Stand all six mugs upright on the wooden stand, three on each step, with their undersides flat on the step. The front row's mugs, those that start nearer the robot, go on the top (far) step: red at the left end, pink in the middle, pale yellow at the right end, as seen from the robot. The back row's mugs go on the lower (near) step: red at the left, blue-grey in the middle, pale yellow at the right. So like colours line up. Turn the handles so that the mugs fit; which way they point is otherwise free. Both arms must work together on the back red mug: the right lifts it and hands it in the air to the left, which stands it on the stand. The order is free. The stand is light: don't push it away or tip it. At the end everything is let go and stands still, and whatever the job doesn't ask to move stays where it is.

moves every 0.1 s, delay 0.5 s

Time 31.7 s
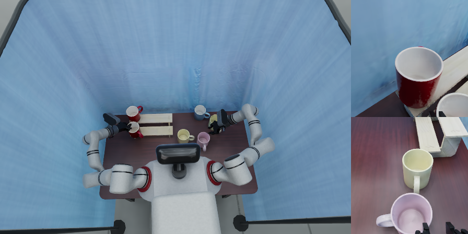C563 R549819392443582501502500600030e599749338 L419812401541571557581500442007e399761304

R479516500 L499511507
R489520500 L500511508
R495520501 L501508507
R499518501 L501505504
R498515501 L501503502
R498508501500500500469 L501501501500501500519
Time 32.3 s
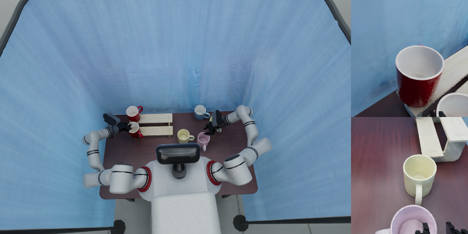C563 R541822391443582501501500600030e596752339 L418814402541571557581500442007e399761304

R499503501500500500469 L500500501500501500519
R500500502500500500481 L500500500500500501516
R500500501500500500495 L498502499
R499500501501500500495 L499502498
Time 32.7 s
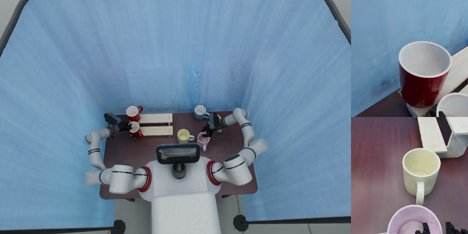C563 R540829391443582501501500600030e594754339 L419817404541571557581500442007e400762306

R500500501501500500495 L499503498
R500500501 L499503498
R500496501 L499503498
R500492501 L499503499
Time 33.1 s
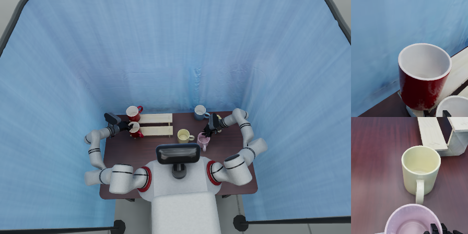C563 R540830392443582501501500600006e593755339 L419816404541570558581500442024e400762306

R500479501 L499503499
R500468501 L500502499
R500469502
R501477502
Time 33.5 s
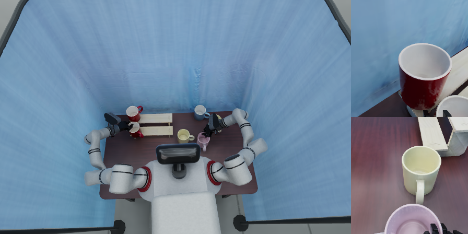C563 R539830392443582501501500600006e594754339 L419816404541570558581500442024e400762306

R501488502
R499494502
R499497502
R499497502
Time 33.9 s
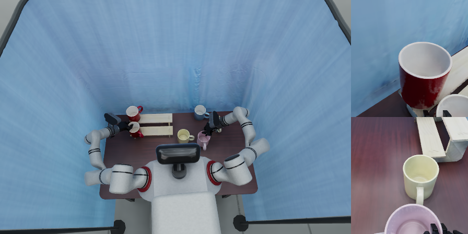C563 R539821391443582501501500600006e596752339 L419816404541571557581500442024e400762306

R500498502
R500498502
R499497502
R499497502
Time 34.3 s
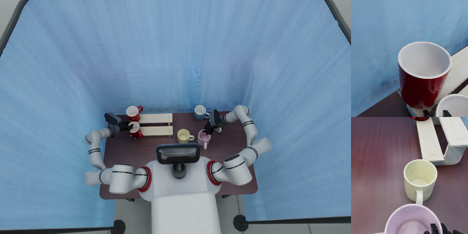C563 R540818391443582501501500600006e597751339 L419817404541571557581500442024e400762306

R499497502
R499497502
R499497502
R499497502
R499498501
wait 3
R500487501 L497488497
R500475500 L495475493
R498460502 L485470482498493502500
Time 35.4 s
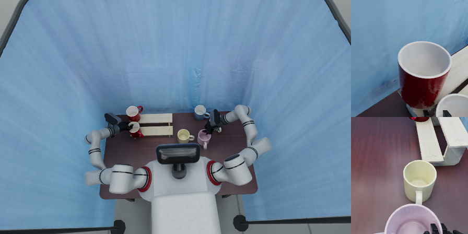C563 R539818392443582501501500600006e597750339 L419817404541571557581500442024e400761306

R496453502500501500495 L478473471496487503500
R483462509501505500495 L472480462494484504532
R473477512501508500494 L469484459493481505532
R456490518501513500495 L477490469494486504528
R444498522501517500494 L485494479496492503511
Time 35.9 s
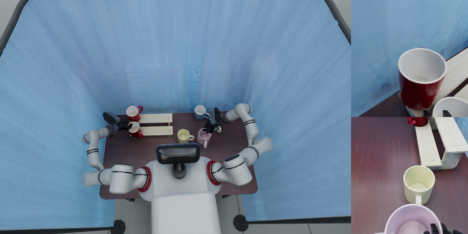C563 R539809391443582501502501600006e598748340 L417808401539572558584499445024e398760302

R436500524502517500495 L492497491498496501505
R435499524502518500494 L496499497
R434498525502517500495 L498500499
R433498525502517501494 L498499499
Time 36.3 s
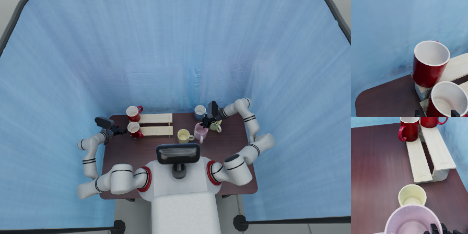C563 R529798396444582509517501599006e596745345 L407801387522578559594499466057e396758291

R434498524502518500494 L498499499
R433498523502517500494
R432497523502517500494
R433498523502518500494
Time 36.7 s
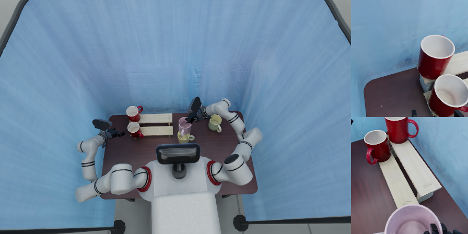C563 R505798407449583524544501590006e581748352 L406801385519579558595499470062e395757289

R439497519502515500494
R445496516502512500494
R462496511502508500494
R473496506502504499494
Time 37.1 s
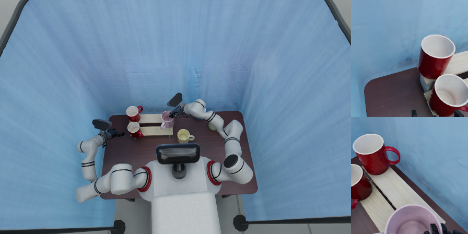C563 R478798419460583539571501570006e554745359 L405801385519579558595499470062e395757288

R488498504e486486499
R494497502e498492502
R499498503
R501498504
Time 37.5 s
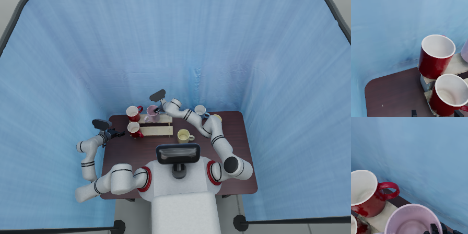C563 R460798425467582546582501557006e534737360 L405801384519579558595500470062e395757288

R500498503
R500498502
R500498503
R500499503
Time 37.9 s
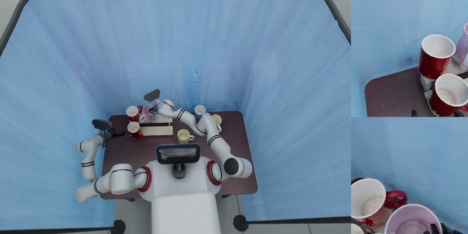C563 R458798425468583546583500556006e529734359 L405801384519579558595500470062e395757288

R501499503
R500498502
R500498502
R501499503
R501499504
R501499503
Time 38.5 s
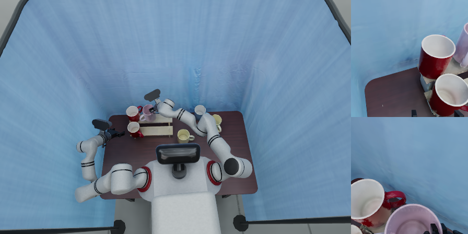C563 R458798425468583546583501556006e529734359 L405801384519579558595500470062e395757288

R500498503
R500498503
R500499503
R500499503
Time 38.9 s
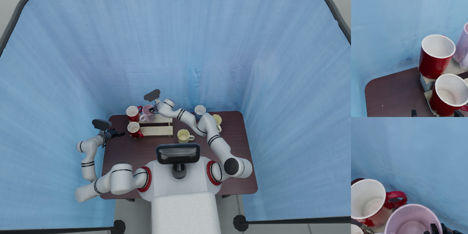C563 R458798425468583546583500556006e529734359 L405801384519579558595500470062e395757288

R500503502
R500508501
R500511501
R500509501
R500505502
R501504502
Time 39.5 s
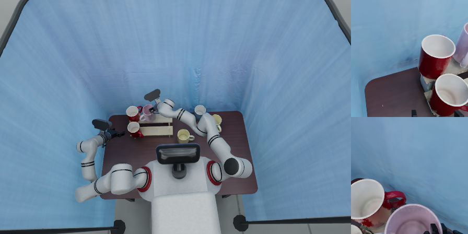C563 R458798425468582547583500556006e529734359 L405801384519579558595500470062e395757288

R501502502501500500520e503497503
R500501502501500500520e503496503
R500498503501500500515
R501499502
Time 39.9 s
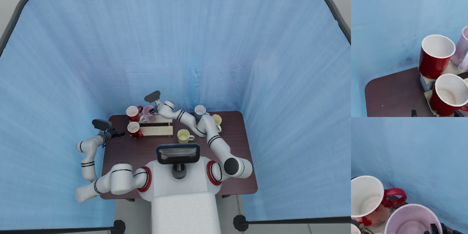C563 R458802425468582546583501556006e530735359 L405801384519579558595500470062e395757288

R502501502
R502501502
R502501502
R502501501
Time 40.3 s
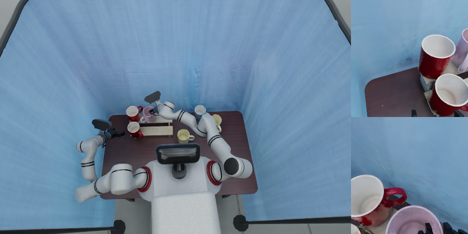C563 R457802425467582547583501556024e530735359 L405801384519579558595500470062e395757288

R502501501
R502501501
R503501502
R503501502
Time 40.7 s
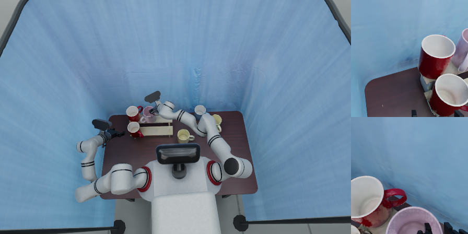C563 R457802425467582547583501556024e530735359 L405801384519579558595500470062e395757288

R503501502
R503501502
R503501502
R502501501
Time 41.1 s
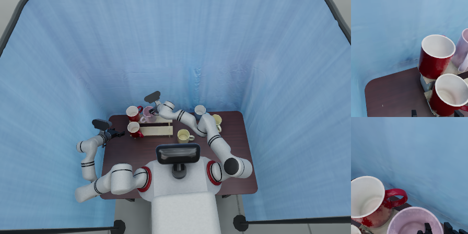C563 R457802425467582547583501556024e530735359 L405801384519579558595500470062e395757288

R502501501
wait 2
R503488496
R506475492
R514466492501499500500
R522466491
R538484495500497500500
R548501499500494500500
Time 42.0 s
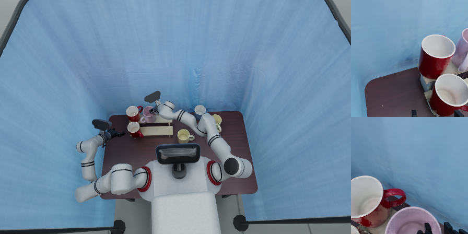C563 R458801424468582547583500556024e532734360 L405801384519579558595500470062e395757288

R565520503499494499500
R567525503499491500500
R569530505499491500500
R567530506499491501500
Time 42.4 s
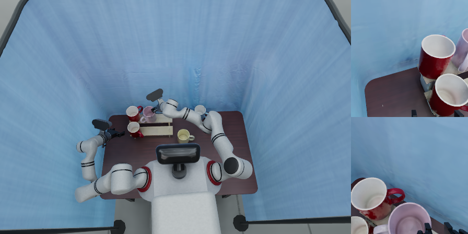C563 R465788420465581547580500560024e543735363 L405801384519579558595500470062e395757288

R566529505499491501505
R567527505499492501505
R567527505499493501505
R567526505499494501500
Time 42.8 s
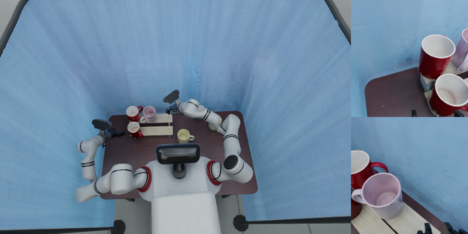C563 R490797421460582541571499571024e566742361 L405801384519579558595500470062e395757288

R561523505499495501500
R554520504499496501500
R536513503499497502500
R523509501
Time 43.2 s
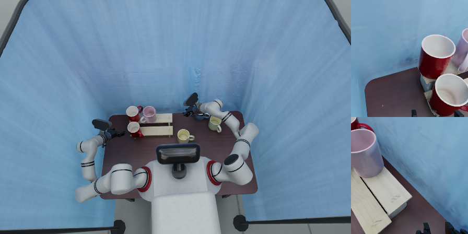C563 R517809422454582534558498581029e585746352 L405801384519579558595500470062e395757288

R507502501
R502500500
hold
hold
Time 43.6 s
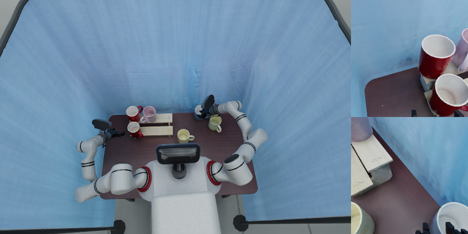C563 R539818423452582530551499586030e593746347 L405801384519579558595500470062e395757288

hold
hold
hold
hold
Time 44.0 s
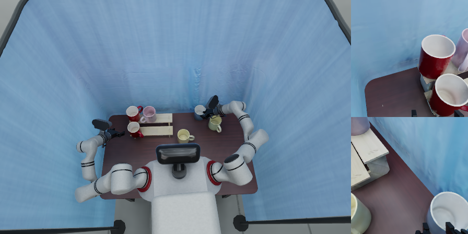C563 R541818423451582530551500586030e592746348 L405801384519579558595500470062e395757288

hold
R489502507
R479504514
R474510514
R479516511
R488521504
R493520501
R497519499
R496516500
R496508500500499500470
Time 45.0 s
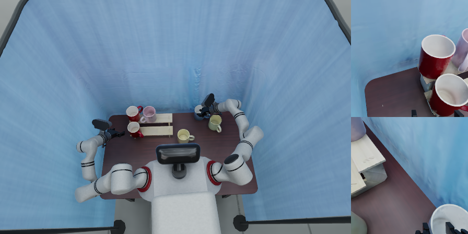C563 R534822428451582530552500585030e587747351 L405801384519579558595500470062e395757288

R497502500500499500470
R498500501500499500481
R498500501500500500494
R498500500500500500494
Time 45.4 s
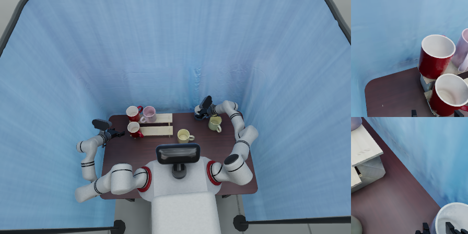C563 R533829428451582530552500586030e582749353 L405801384519579558595500470062e395757288

R498500500501500500494
R499497500
R499493501
R500479502
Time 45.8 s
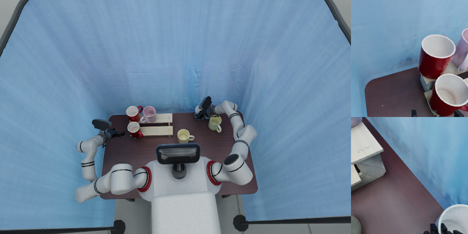C563 R532830428451582529551500586007e581749353 L405801384519579558595500470062e395757288

R500468502
R501471503
R503479502
R502489501
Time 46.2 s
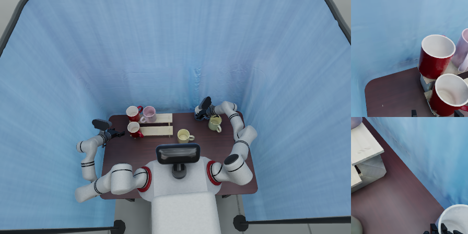C563 R532829428451582529552500586007e582749352 L405801384519579558595500470062e395757288

R500495502
R499499502
R499499502
R499498502
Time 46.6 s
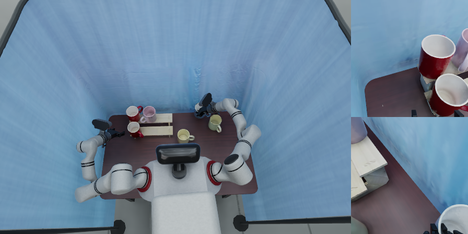C563 R532818428451582529551500586007e586746352 L405801384519579558595500470062e395757288

R498498502
R498498502
R498498502
R499498502
R498498502
R498498502
R499498502
R498498502
R495485500
R492472498
R480469491
R469474483
R454480473501500500494
R450484470
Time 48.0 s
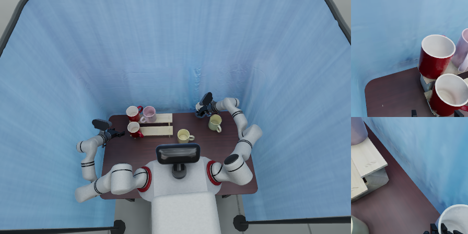C563 R531816428451582529552501585007e587745352 L405801384519579558595500470062e395757288

R444484468501500499494
R442483469
R441483468502500500494
R441486468501501500494
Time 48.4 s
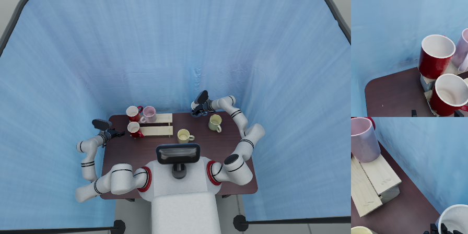C563 R519805421451582530554501584007e588743353 L405801384519579558595500470062e395757288

R440489467501503500494
R439491467502504500494
R438497465502506500494
R438501465502509500494e429507495
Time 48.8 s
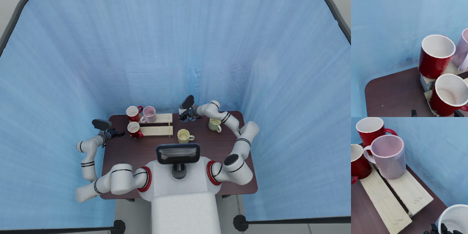C563 R497799408453582532557501582007e579744357 L405801384519579558595500470062e395757288

R438512469501508499494e430504489
R439520474501507499494
R449527488501503500494
R456531497
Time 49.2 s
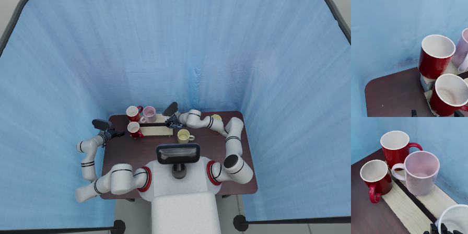C563 R474797396456582536565501576007e559745360 L405801384519579558595500470062e395757288

R473525503501498500494e480491496
R482515501501497500494e488486502
R491504503
R498500505
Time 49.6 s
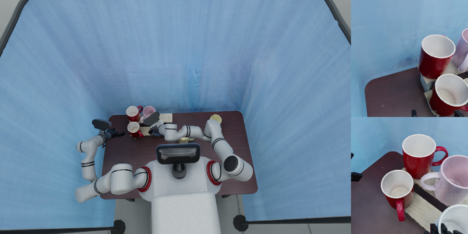C563 R451804388461582541573501568007e537746357 L405801384519579558595500470062e395757288

R499499502
R499499502
hold
hold
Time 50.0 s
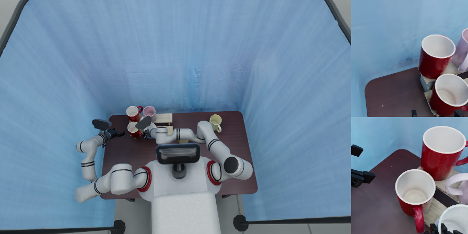C563 R444812389460582540572501570007e530744354 L405801384519579558595500470062e395757288

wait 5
R500505504
R500510508
R500511507
R499510504e498491505
R499507500e498487506
R500501501
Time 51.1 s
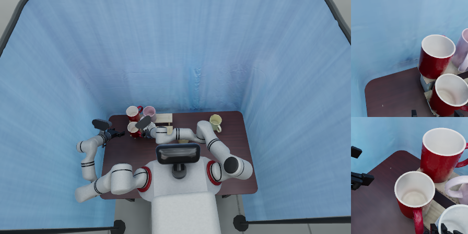C563 R443812390460582541571500570007e529744355 L405801384519579558595500470062e395757288

R500500501500500500519
R500501499500500500519
R500501499500500500515
R501502498
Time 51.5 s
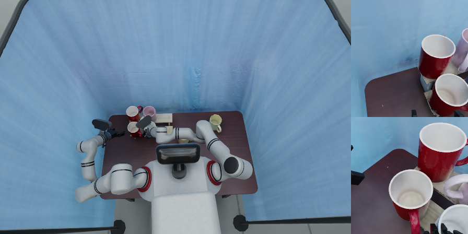C563 R444817392460582541571500570007e529743355 L405801384519579558595500470062e395757288

R501502498
R501502498
R501502498
R501502498
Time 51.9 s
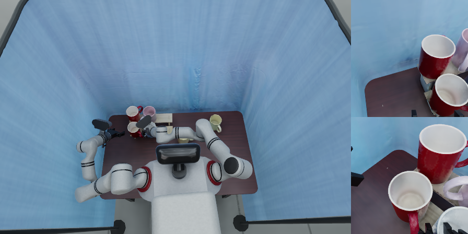C563 R443816393460582541571500570024e529741356 L405801384519579558595500470062e395757288

R501502498
R501502498
R501501498
R501501499
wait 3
R504487496
R507474493
R518469492
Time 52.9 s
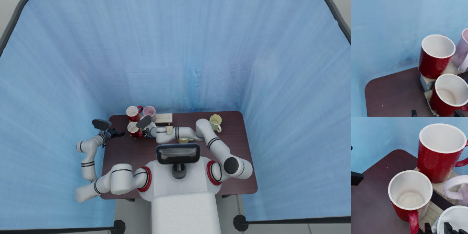C563 R443816392460582541571500570024e530740357 L405801384519579558595500470062e395757288

R528471491499501499500e521481518
R546490492498501497500e534489517
R559504493498501496500
R570516491497502495500
R571517491497501496500
R572518491496501496506
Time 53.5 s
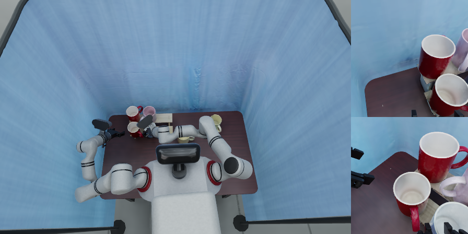C563 R449806387460583539571501570024e537738360 L405801384519579558595500470062e395757288

R572518491496502496506e562514489
R566516491497501496505e557513484
R561516491497502496500
R543511495498501497500
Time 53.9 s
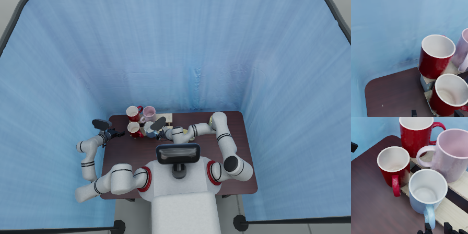C563 R478811380464587535571500571025e558739363 L405801384519579558595500470062e395757288

R528506498
R511502499
R504501500
hold
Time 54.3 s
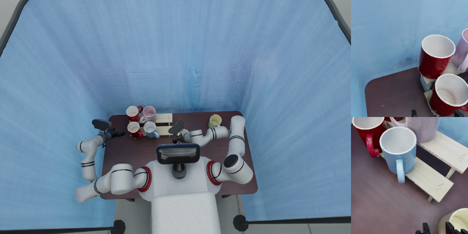C563 R500817376469590531571500570030e575742359 L405801384519579558595500470062e395757288

hold
hold
R491501510
R482502520
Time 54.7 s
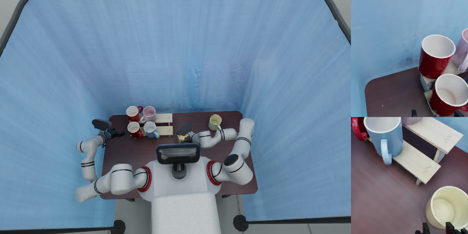C563 R507819375470591530571500570030e583741357 L405801384519579558595500470062e395757288

R480508520
R483515514
R491519506
R495519502
R498518500
R499516500
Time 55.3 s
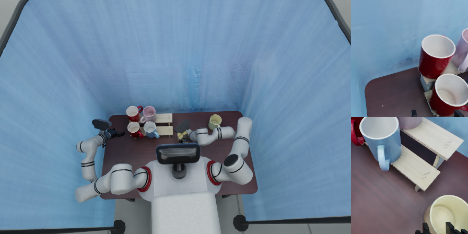C563 R502820381470590531572500570030e580742358 L405801384519579558595500470062e395757288

R499509500499500500469e498509495
R500504499499500500469e499507496
R500500500500501500481
R501501500500501500495
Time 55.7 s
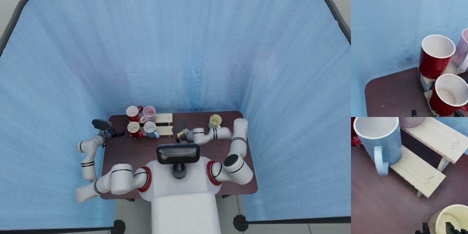C563 R500828383470590531571500570030e577745357 L405801384519579558595500470062e395757288

R501501500500500500495
R500501500500500500495
R500497500
R501493500
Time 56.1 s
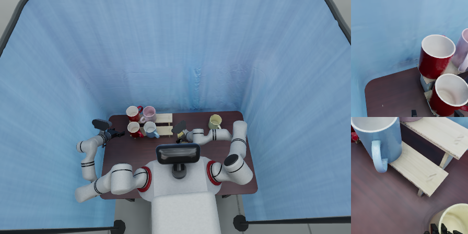C563 R500830383470590530571500570006e577748356 L405801384519579558595500470062e395757288

R500479501
R499467504
R499469504
R501478503
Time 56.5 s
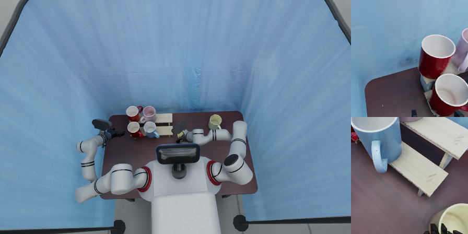C563 R500830382470591530571500570006e577747356 L405801384519579558595500470062e395757288

R500488502
R499494503
R499498502
R499498503
